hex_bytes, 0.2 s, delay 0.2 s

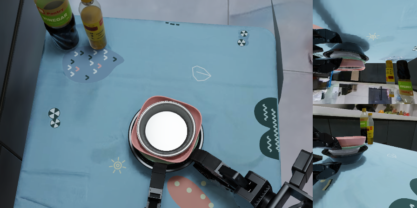R 86 877 210, -71 37 60, 28 93 -23, 4. L 7 878 182, 16 37 91, 7 -93 37, 5. Camera 924, 0 93 36, 100 0 0

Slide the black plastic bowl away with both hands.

87E7CC86B800800800FFF82883D893800800800FFF
